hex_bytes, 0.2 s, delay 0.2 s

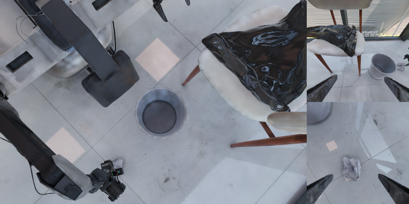R -184 1114 -156, 9 99 -6, 27 -8 -96, 95. L 78 735 437, 45 70 -56, -77 -1 -63, 95. Camera 1253, 0 99 16, 100 0 0

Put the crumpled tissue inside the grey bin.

8068077F8800800800000800800800800800800000
